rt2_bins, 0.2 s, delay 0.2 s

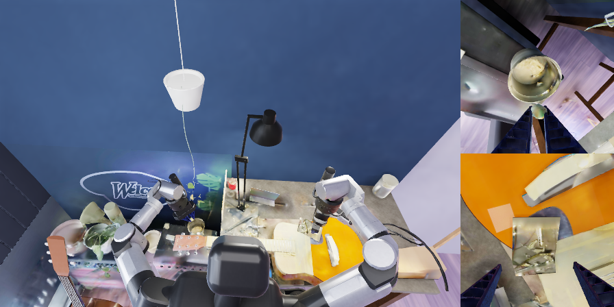R 370 -380 190, -2 -10 -99, -92 40 -2, 89. L 455 209 -9, 2 -27 -96, 58 -78 23, 16. Camera -128 0 1157, 68 2 -73, 5 -100 3

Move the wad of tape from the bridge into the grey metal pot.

0 128 127 128 128 130 126 35 128 128 128 128 128 128 255
